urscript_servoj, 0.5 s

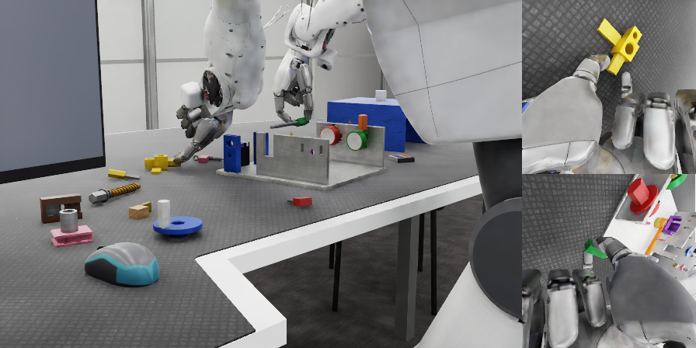R joints 102 -21 -47 48 -65 34 14, 523 -204 82, -50 -4 -87, -86 -6 50, 12, tips -47 -86 192, -46 -107 193, -28 -79 94, -8 -80 88, 11 -86 81. L joints 90 -6 -46 52 -125 10 -18, 611 97 25, 50 58 -64, 75 -66 -1, 29, tips -50 80 190, -48 119 191, -26 85 90, -5 87 85, 13 92 75. Camera -397 926 251, 67 -72 -20, -73 -68 0
servoj([1.7759, -0.3696, -0.8127, 0.8300, -1.1305, 0.5960, 0.2454]) # right
rq_move(223) # right
set_thumb([-0.047, -0.086, 0.192]) # right
set_index([-0.046, -0.107, 0.193]) # right
set_middle([-0.028, -0.079, 0.094]) # right
set_ring([-0.008, -0.080, 0.088]) # right
set_little([0.011, -0.086, 0.081]) # right
servoj([1.5718, -0.1059, -0.8000, 0.9061, -2.1902, 0.1826, -0.3181]) # left
rq_move(177) # left
set_thumb([-0.050, 0.080, 0.190]) # left
set_index([-0.048, 0.119, 0.191]) # left
set_middle([-0.026, 0.085, 0.090]) # left
set_ring([-0.005, 0.087, 0.085]) # left
set_little([0.013, 0.092, 0.075]) # left

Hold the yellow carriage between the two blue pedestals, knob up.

rq_move(254) # right
set_thumb([-0.048, -0.086, 0.193]) # right
set_index([-0.046, -0.106, 0.193]) # right
servoj([1.5537, -0.0995, -0.8056, 0.8665, -2.1953, 0.1598, -0.3029]) # left
rq_move(170) # left
set_index([-0.048, 0.118, 0.191]) # left
